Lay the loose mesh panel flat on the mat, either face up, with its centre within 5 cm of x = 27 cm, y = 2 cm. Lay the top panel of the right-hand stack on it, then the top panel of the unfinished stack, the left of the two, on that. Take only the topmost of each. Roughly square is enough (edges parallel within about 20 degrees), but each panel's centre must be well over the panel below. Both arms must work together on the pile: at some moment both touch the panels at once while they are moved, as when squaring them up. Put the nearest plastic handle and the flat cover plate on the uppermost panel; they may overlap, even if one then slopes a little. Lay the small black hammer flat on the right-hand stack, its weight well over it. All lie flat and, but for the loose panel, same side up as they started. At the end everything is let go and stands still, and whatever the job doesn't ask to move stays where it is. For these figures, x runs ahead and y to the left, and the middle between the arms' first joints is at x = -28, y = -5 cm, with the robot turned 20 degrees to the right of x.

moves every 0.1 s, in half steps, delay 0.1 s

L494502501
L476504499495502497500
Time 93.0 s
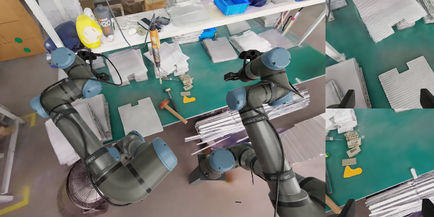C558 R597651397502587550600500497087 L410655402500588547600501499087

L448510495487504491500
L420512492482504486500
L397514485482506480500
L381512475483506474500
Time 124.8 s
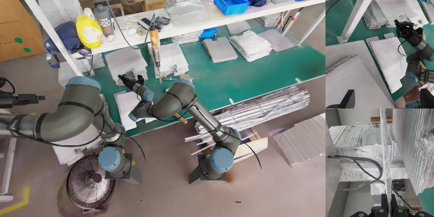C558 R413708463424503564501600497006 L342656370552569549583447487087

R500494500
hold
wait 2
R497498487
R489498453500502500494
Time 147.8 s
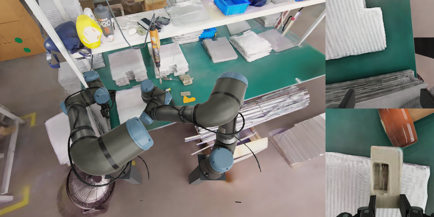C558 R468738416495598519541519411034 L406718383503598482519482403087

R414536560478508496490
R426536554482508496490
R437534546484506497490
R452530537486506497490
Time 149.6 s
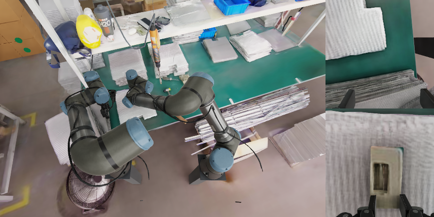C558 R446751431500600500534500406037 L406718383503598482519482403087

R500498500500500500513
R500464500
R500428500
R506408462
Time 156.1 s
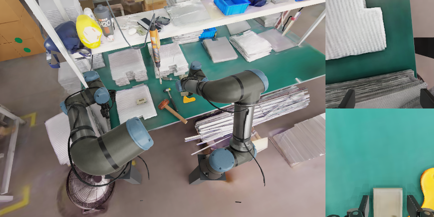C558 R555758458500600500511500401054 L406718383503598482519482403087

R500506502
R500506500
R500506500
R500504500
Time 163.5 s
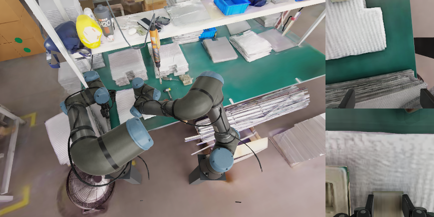C558 R458753416500600500534500406043 L406718383503598482519482403087

R500500500500500500508
R500464500
R500428500
R506408462500500500490
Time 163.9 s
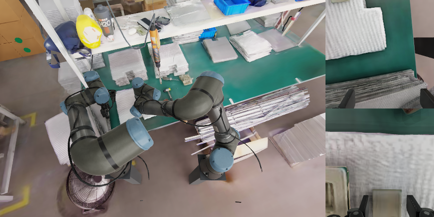C558 R458751416501600500534500406053 L406718383503598482519482403087

R513418425500500502490
R511452435500500500491
R506478473
hold
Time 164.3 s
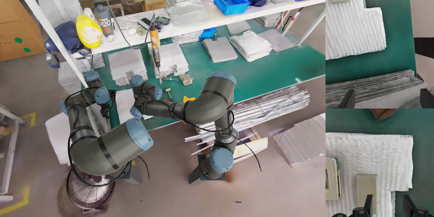C558 R460738407500600500534500406043 L406718383503598482519482403087

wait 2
R501502504502496500500
R506510520508490502500
R513520544518480502500
R525528566529470500500
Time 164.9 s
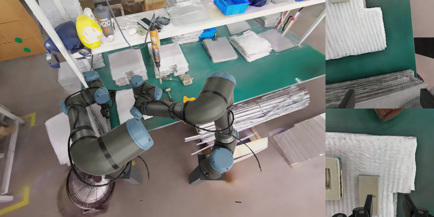C558 R460739409500600503538503407043 L406718383503598482519482403087

R534532583537462497500
R545530591544456493500
R554522597549456490500
R564512597550456484500
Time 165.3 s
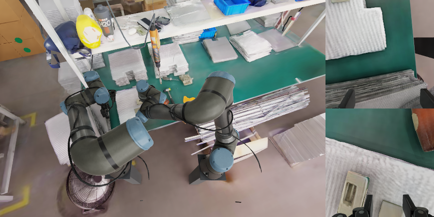C558 R468744426498595531562526426043 L406718383503598482519482403087

R574502595552458478500
R583492584551462472500
R589482573549468469500
R588474559543474470500
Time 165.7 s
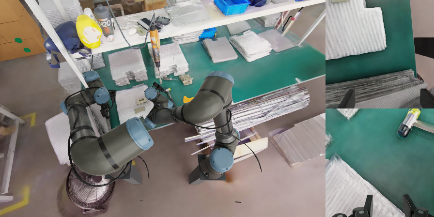C558 R480744440500582557580534451043 L406718383503598482519482403087

R584472546539480471500
R575472534530484474500
R561478523523490478500
R538486512513494486500
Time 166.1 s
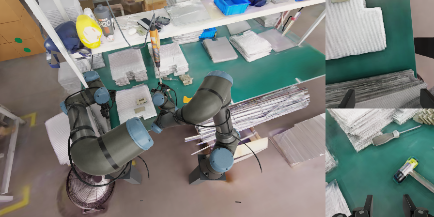C558 R496738449505565576592527470043 L406718383503598482519482403087

R517494506507498495500
R506500501
hold
hold
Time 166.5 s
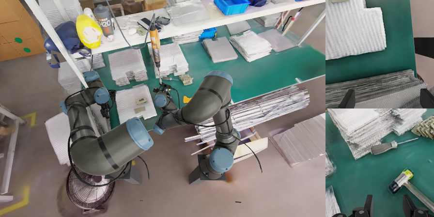C558 R498737449506563578592526472043 L406718383503598482519482403087

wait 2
R504502501498498498500
R509508504497492495500
R517518506492484490500
R525526507490474488500
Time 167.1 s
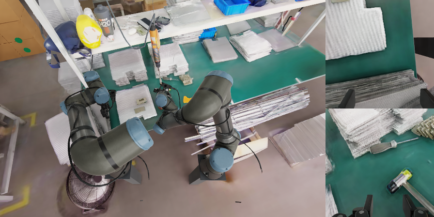C558 R500739450504564577594523476043 L406718383503598482519482403087

R531530506489468483500
R536532505491462484500
R536528505493458482500
R534526503495456483500
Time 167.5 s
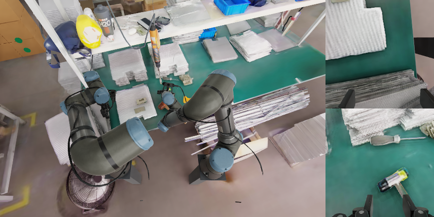C558 R505743451496568573599513493043 L406718383503598482519482403087

R532520503499456484500
R531516500501460486500
R527510499502464488500
R519506498502472490500
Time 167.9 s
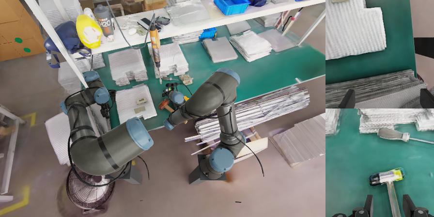C558 R511747451483570570598504520043 L406718383503598482519482403087

R511502498503482495500
R504502499502492498500
hold
hold
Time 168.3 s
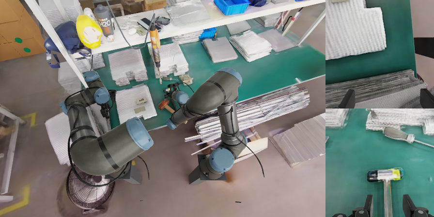C558 R513747451478569569595500531043 L406718383503598482519482403087

hold
hold
R499508504498500500486
R498516510498498500486
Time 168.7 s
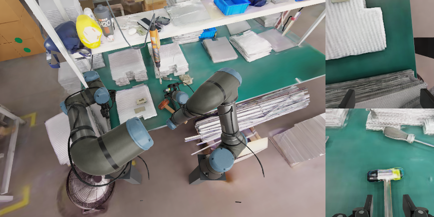C558 R513748451478569569595500531043 L406718383503598482519482403087

R497522516498496500487
R497522516
R497522516
R497522516500498500500
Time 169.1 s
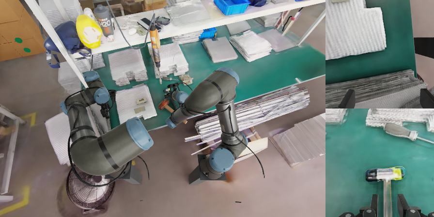C558 R513752453477570567595500532029 L406718383503598482519482403087

R497520516
R497520516498496500500
R498514510498498500470
R499508506498498500470
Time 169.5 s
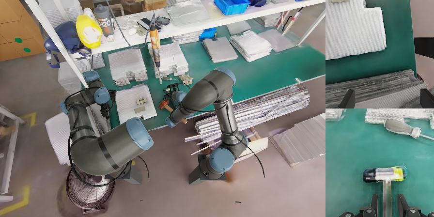C558 R512756456476571566594500534028 L406718383503598482519482403087

R500500500500500500471
R500500500500500500487
R500498500500500500488
R500496500500500500488
R500470500
R498442502500498500490
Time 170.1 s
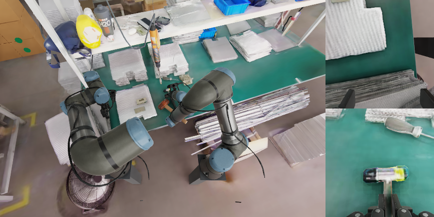C558 R512756456476571566594500534013 L406718383503598482519482403087

R524422511502496500490
R551422519502494500490
R572422525502494500490
R570422525500492500490
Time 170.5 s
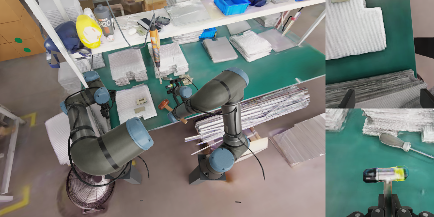C558 R520741459474571566593500537013 L406718383503598482519482403087

R570422527500492500490
R570418527500494500490
R570420527502494500490
R570420527502494500490
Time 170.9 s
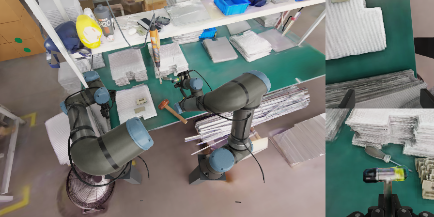C558 R531730463472571564591500541013 L406718383503598482519482403087

R543448517
R517474508
R498496500
hold
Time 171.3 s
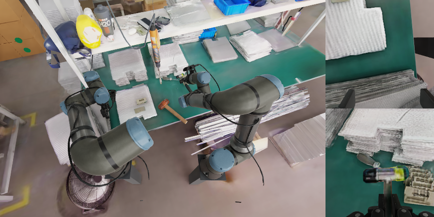C558 R538722465470571564590500543013 L406718383503598482519482403087

hold
R496496507
R488496526
R478494555
R470494584
R464494607
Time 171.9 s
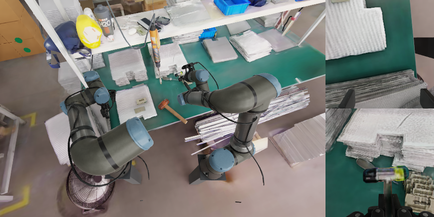C558 R535720474470571564590500543013 L406718383503598482519482403087

R458494624
R454496635
R454498644
R456502644
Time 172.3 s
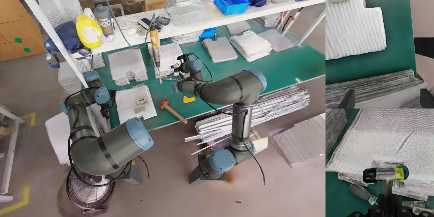C558 R527719498470571564590500543013 L406718383503598482519482403087

R460506643
R463508637
R469512628
R475514613
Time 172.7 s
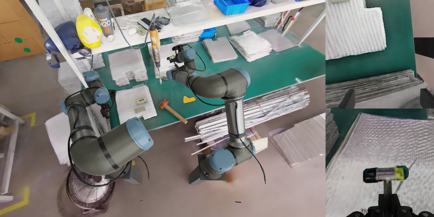C558 R520719521470571564590500543013 L406718383503598482519482403087

R480516598
R483516582
R488516567
R494512550
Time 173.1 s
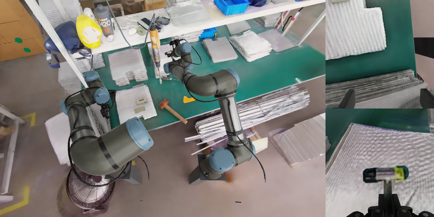C558 R516721538470571564590500543013 L406718383503598482519482403087

R498510528
R500506512
R500504502
hold
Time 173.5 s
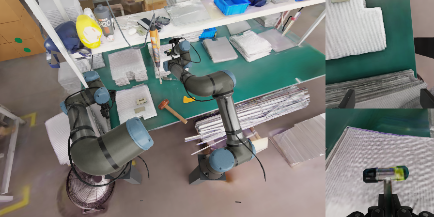C558 R515722543470571564590500543013 L406718383503598482519482403087

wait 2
R502514500
R502526500
R500522500
R500516500
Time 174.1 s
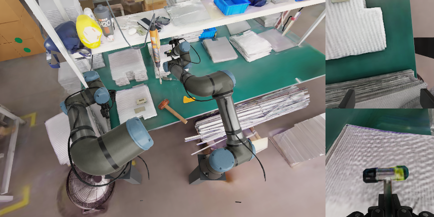C558 R516725543470571564590500543013 L406718383503598482519482403087

R500510500
R500510500500500500540
R500506500500500500540
R500504498500500500540
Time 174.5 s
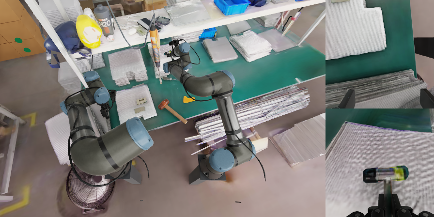C558 R516726544470571564590500543018 L406718383503598482519482403087

R500502498498500500536
R508478481498500500524
R515452466500500500511
R528430444500500502528
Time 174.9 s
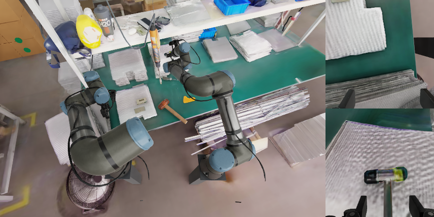C558 R516725542470571564590500543060 L406718383503598482519482403087

R532422435502500502528
R524448454500500500527
R510474480502500500514
hold
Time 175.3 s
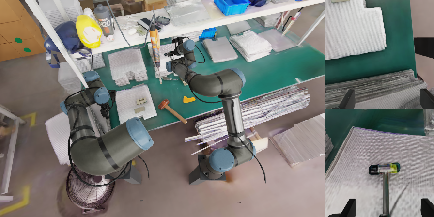C558 R521713533470571564590500543086 L406718383503598482519482403087

hold
hold
hold
hold
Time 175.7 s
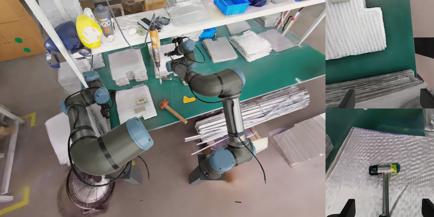C558 R521713533470571564590500543087 L406718383503598482519482403087

hold
hold
hold
hold
